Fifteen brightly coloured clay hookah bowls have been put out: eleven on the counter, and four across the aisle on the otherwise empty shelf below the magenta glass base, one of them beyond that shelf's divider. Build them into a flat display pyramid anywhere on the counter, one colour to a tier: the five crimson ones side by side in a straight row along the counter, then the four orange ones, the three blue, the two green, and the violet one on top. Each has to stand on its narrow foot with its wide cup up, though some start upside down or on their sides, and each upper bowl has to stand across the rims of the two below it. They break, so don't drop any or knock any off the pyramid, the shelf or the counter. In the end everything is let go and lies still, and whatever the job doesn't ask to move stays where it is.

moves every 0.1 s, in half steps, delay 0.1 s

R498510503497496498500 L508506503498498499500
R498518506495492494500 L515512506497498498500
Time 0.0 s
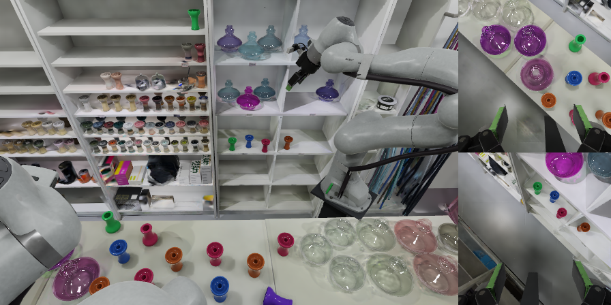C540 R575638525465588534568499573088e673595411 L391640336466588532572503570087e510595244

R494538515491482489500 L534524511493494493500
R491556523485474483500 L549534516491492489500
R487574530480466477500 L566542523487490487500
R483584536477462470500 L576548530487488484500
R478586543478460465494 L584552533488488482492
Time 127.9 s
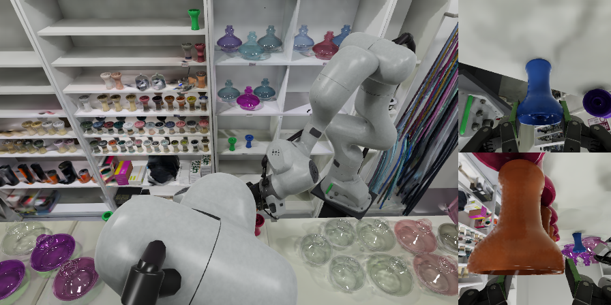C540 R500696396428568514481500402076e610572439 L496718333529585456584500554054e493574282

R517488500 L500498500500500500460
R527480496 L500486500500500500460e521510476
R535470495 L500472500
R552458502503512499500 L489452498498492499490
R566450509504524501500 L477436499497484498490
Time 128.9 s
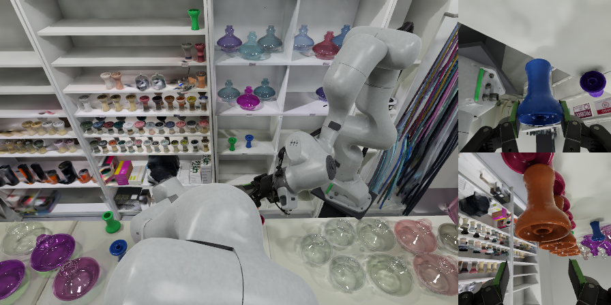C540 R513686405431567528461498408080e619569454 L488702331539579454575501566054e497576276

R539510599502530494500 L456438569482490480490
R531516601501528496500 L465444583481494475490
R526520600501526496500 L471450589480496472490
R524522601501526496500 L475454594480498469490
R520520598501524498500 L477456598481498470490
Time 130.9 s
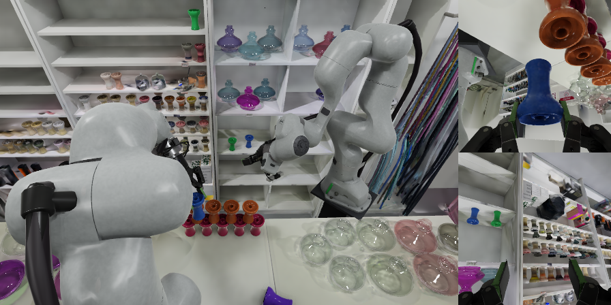C540 R526702474458569559418498443080e625570468 L478671384547578458564503577054e462571304

R507548597507524500500 L521482555515486506490
R504548597508524498500 L518484551514486505490
R500548597508524498500 L517486550515486503490
R496548599508524498500 L516490547513486502490
R496548601510524500500 L515492546512486501490
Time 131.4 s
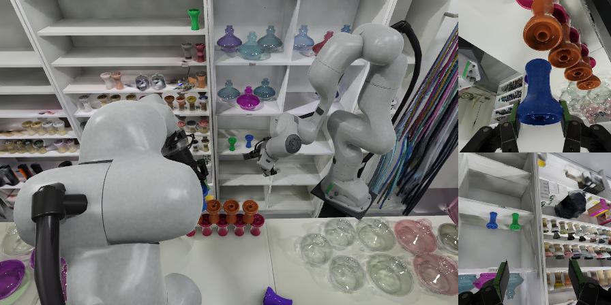C540 R530708488467570564410498455080e619570464 L480668389543583464560504580054e465570303

R495548603510524500500 L514498541511488498490
R495550603510524500500 L511502537509490497490
R495550603510524500500 L509506530509492494490
R494552605511524498500e377542436 L508510527507492493490
R494552605511524498500e374550444 L506510523506492492490
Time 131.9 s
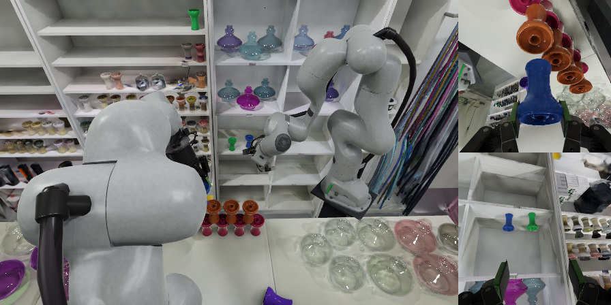C540 R533716504477569569404498471080e607572456 L481668392541585468558503582054e466570302

R492556604509522497500 L507510522506492492490
R491560598507522497500 L508508520506494492490
R490562597507522497500 L508508520506494492490
R488564596507522497500 L508506520506494492490
R489566594507522497500 L508506520506494492490
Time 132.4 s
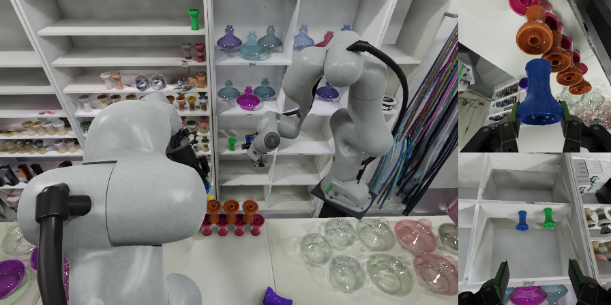C540 R535723521488568572401498485080e591578452 L481669393541585468557503582054e466570302

R489568594507524497500 L508506517504494493490
R490570593505524496500 L504504512502496494490
R489572591505524496500 L500502507
R489574591505524496500 L499502504
R488576593505524496500e409592530 L499500504
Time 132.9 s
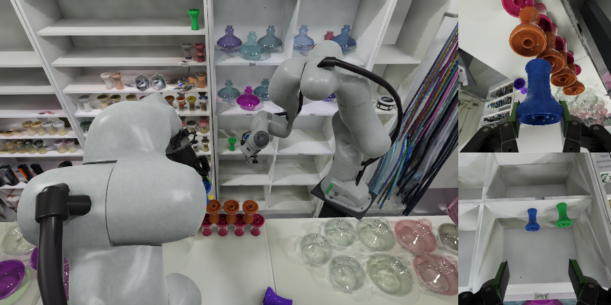C540 R535730537499567574400499499080e577588453 L482669394544585471554500584054e466570302

R488576593503524495500e417592540 L502500504
R489578591501522496500 L502498504
R489576591501520496500 L502496504
R487578590501520496500 L501496503
R485580589501520496500 L499496502
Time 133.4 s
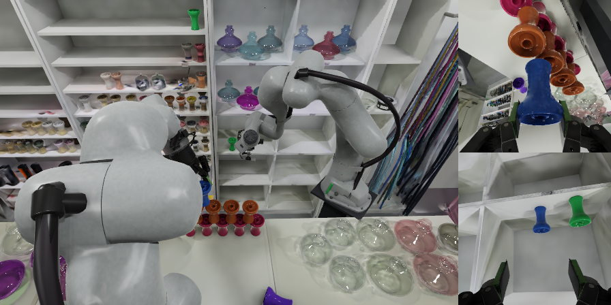C540 R535739553510566574401498515080e567599460 L482670395545584471554500584054e464570303

R485582586499520494500 L499496502
R485584586499520494500
R487584588499518494500
R488584589500518493500
R489584587502520494500
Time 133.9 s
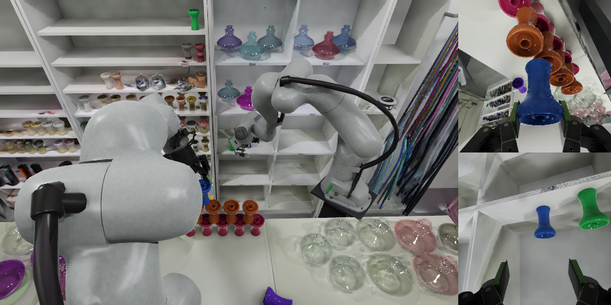C540 R534749570520567571405498530080e561611472 L482670395545584471554499584054e464570303

R492582584502520494500
R491570559502514494500
R492568550500512493500
R495564543500512493500
R496560538500512493500
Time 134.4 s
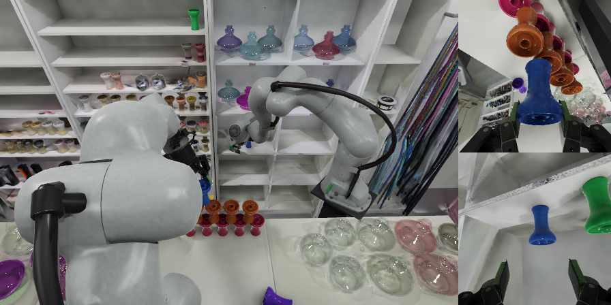C540 R533755582527567569408497538080e559621482 L482670395545584471554499584054e464570303

R497554529500510493500
R499554523498508492500
R501552520497508493500
R502550516497506493500
R503550514497506493500
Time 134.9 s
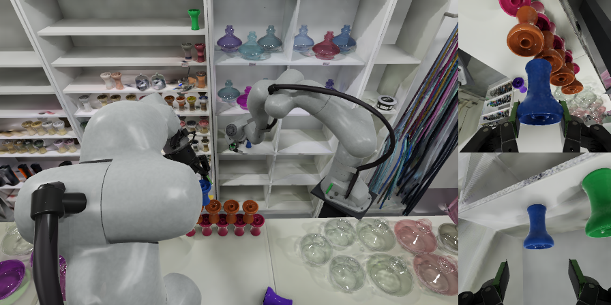C540 R533758588531566568410497543080e559626486 L482669395545584471554500584054e464570303

R502546508497506493500
R503546507497506493500
R505546506497504493500
R507546507497504493500
R508546503497504493500
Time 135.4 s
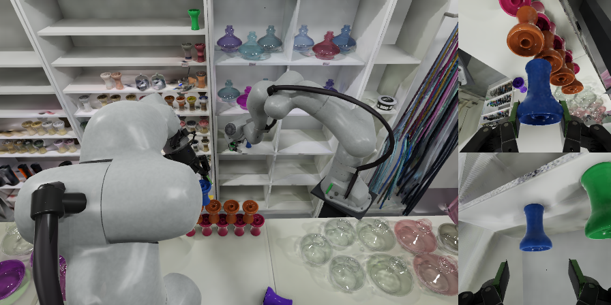C540 R533760592532566568411497545080e559629489 L482669395545584471555499584054e464570303

R506544499497504493500
R503542495497502493500
R503540492497502493500
R504538491497502493500
R504538491497502493500
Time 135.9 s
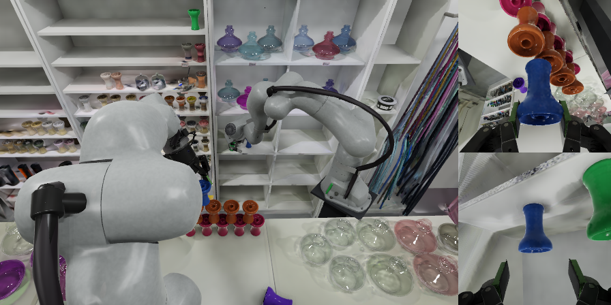C540 R533761593533566568411497545080e559631490 L482670395545584471555500584054e464570303

R503534492497502493500
R501524496
R499512502
hold
R499494502
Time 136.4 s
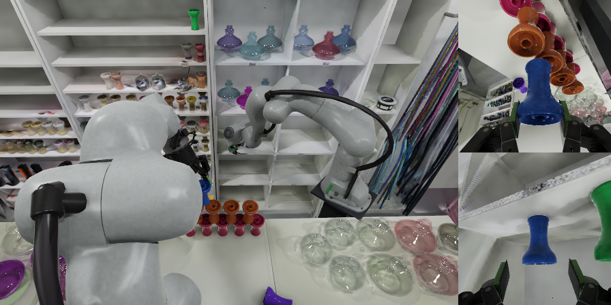C540 R534766592535566567411501546080e558635490 L482670395545584471555500584054e464570303

R502490501
R503492499
R504492498
R502494497
R502494497
R502494497
R502494497
R503494495
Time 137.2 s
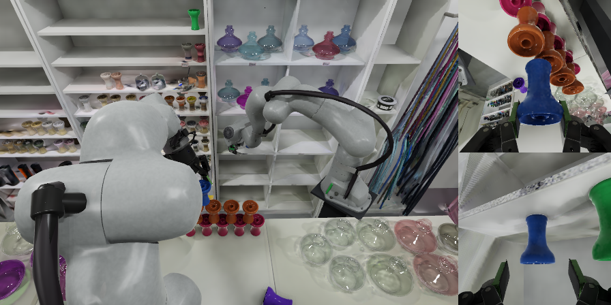C540 R533766592535566567411500546080e559635490 L482670395545584471555500584054e464570303

R503496495
R506498495
R506500495
R503500495
hold
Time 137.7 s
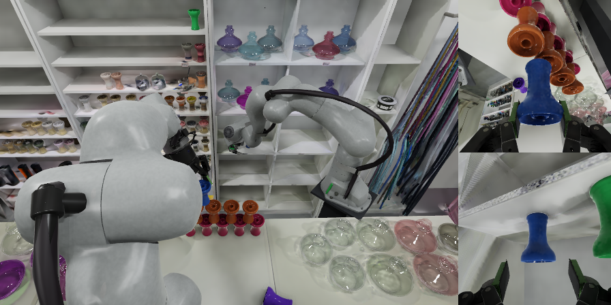C540 R534765592535566566411501546080e559634490 L482670395545584471555500584054e464570303

hold
R497500498
R497502498
R499504504 L500506500
R504506512 L500512500
R510510524 L500518500
R516516537 L502524501
R520520545 L502526501
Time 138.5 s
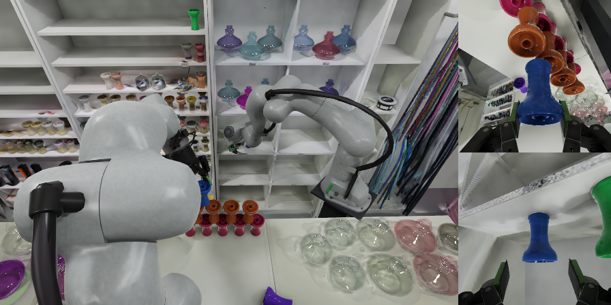C540 R535765593536566566412501547080e559634491 L482670395545584470555500583054e463571304

R518522551 L501526503
R509524547 L502524501
R501526544502496504500 L502522501
R496528541503494502500 L502520501
R495530540503494502500 L500520500
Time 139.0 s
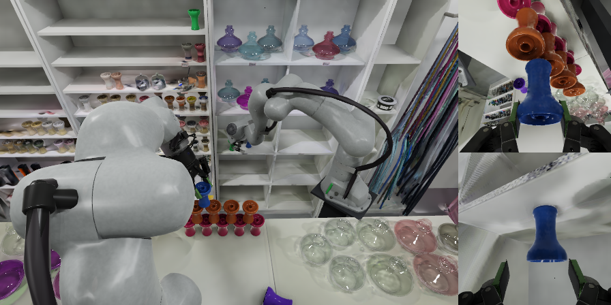C540 R539766597537567565413502548080e561634494 L482672395546584470556500583054e462571305

R493528539504494501500 L500518500
R495528540504494501500 L500520500
R495528540503494502500 L500520500
R494526537503494502500 L500520500
R492524533503494502500 L500518500
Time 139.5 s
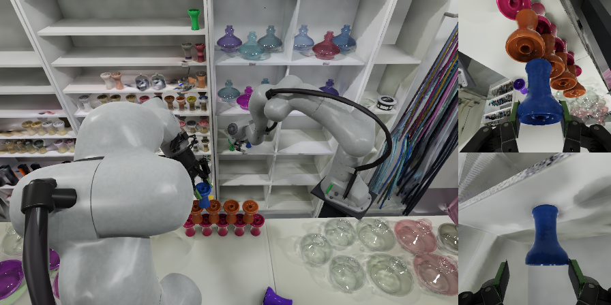C540 R541767599537567565413501549080e561636495 L482673395546584470556500583054e461571305

R490520529503494502500 L500516500
R488520525504494501500 L500514500
R489520524504494501500 L500514500
R489520524503494499500 L501512498
R490518522503494499500 L501508498
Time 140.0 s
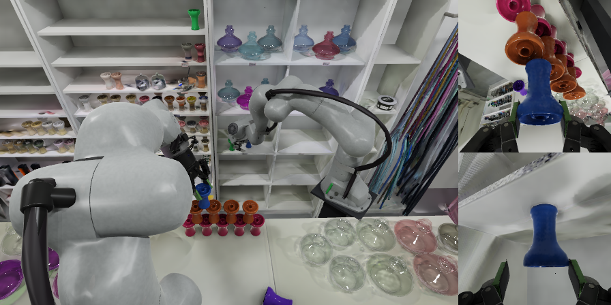C540 R541768601536567565412501548080e561637496 L482675395546584470555499583054e461571305

R492514516 L501504498
R495508511
R497500505
R499494502
R500492500
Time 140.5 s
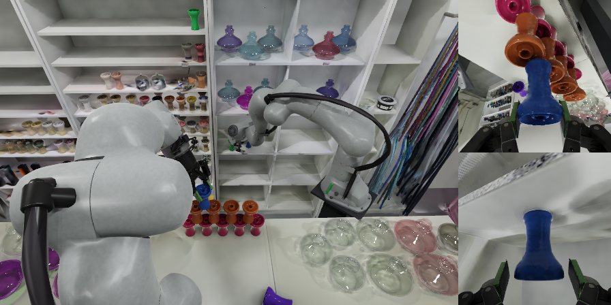C540 R539771604535566567411501546080e561642497 L482675395545584471555500584054e461571305

R502492497
R503494495
R503494495
R503494495
R503494495
R503494495
R503494495
R503496495
R504496493
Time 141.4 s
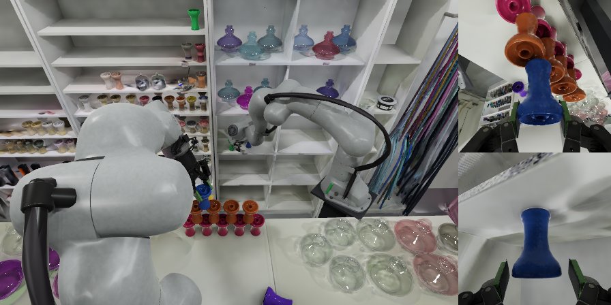C540 R539770604535566567411501546080e561642497 L482675395545584471555500584054e461571305

R503498495
R502500494
R501502496
R498502496
hold
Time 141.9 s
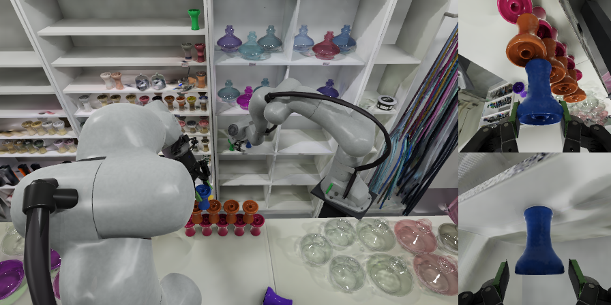C540 R540770603535566566411501546080e561640497 L482675395545585471555500584054e462571305

hold
hold
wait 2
R501500503502500501460 L502498501501500498526
R499500502502500501460 L502498501501500498526
R499500502502500501460 L502498501501500498526
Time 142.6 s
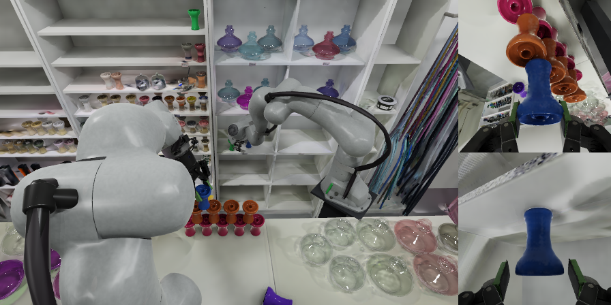C540 R539770603535566566411501546071e561640497 L482675395545585471555500584057e462571305

R499500502502500501460 L502498501501500498519
R500500500502500501460 L498490503501500498507
R500500500502500501460 L494482505
R498492496500500500460 L486470510
R496482492 L481458514
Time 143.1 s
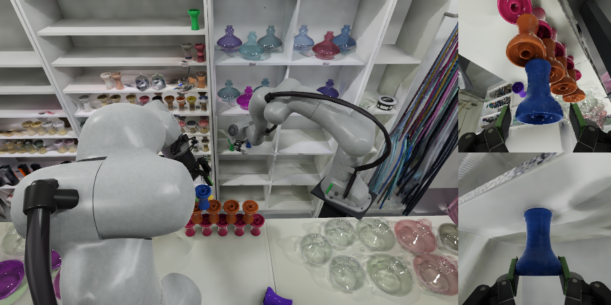C540 R539770603535566567411501546054e561640497 L481675395545585472554500584080e462571305

R488476475 L462452510502500504500
R478470458 L443454505503498507500
R472462435500496500490 L424468492505498511500
R468456418500492500490 L410482480505498511500
R474450410501490498490 L404498471505500511500
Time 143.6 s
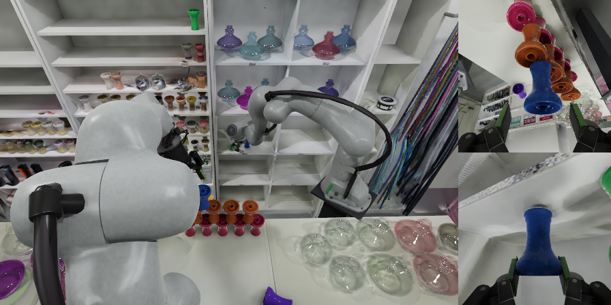C540 R535767597533566567410500544054e560636493 L472669397543587476552498586080e464570302

R479444406501488498490 L402512463502500511500
R487440409501488498490 L405522458502500511500
R492436412501488498490 L405528458501500513500
R497436416498488499490 L405534458502498516500
R498434417498486499490 L404538459503498517500
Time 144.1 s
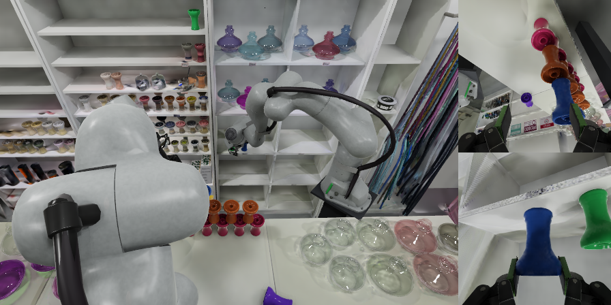C540 R530760582528566570407500537054e558626483 L457670393541589480549497587080e467570300

R498434417498486499490 L406542460503496517500
R500432418500486500490 L407544459503496517500
R501432416500486500490 L410548458502496518500
R500432418500486500490 L414552456502494518500
R500430418501486498490 L417556455502494518500
